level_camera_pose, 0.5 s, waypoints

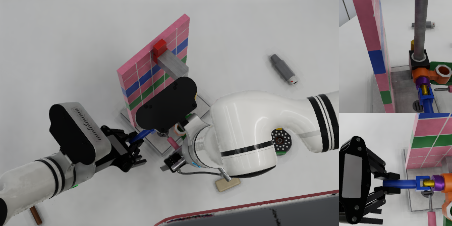R 22 727 201, -18 96 23, 77 -1 64, 9. L -66 724 222, 53 70 48, 65 4 -76, 12. Camera 831, 0 93 36, 100 0 0
R506682300482596523577499564009 L483681305553570548565504424012

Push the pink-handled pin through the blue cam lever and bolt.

R506682300482596523577499564000 L484681306552570548565504424000
